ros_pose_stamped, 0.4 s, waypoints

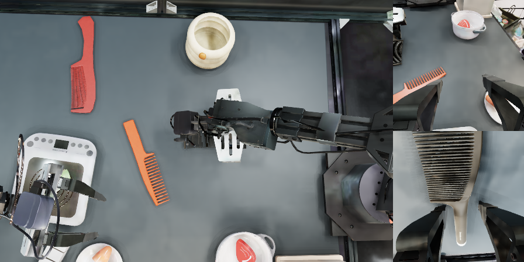R 137 -174 13, 1 -27 -96, 100 -1 1, 39. L -37 113 144, -17 -90 -39, -98 16 6, 54. Camera 4 -2 854, 16 -9 -98, -1 -100 9
right_pose: {position: {x: 0.1367, y: -0.1738, z: 0.0128}, orientation: {x: 0.703, y: 0.698, z: -0.093, w: 0.102}}
right_gripper: {position: 0.0394}
left_pose: {position: {x: -0.0373, y: 0.1129, z: 0.1437}, orientation: {x: 0.552, y: -0.626, z: 0.338, w: 0.435}}
left_gripper: {position: 0.0539}

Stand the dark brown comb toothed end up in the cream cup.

right_pose: {position: {x: 0.1348, y: -0.1776, z: 0.0144}, orientation: {x: 0.702, y: 0.698, z: -0.099, w: 0.103}}
right_gripper: {position: 0.0180}
left_pose: {position: {x: -0.0373, y: 0.1128, z: 0.1439}, orientation: {x: 0.551, y: -0.626, z: 0.338, w: 0.435}}
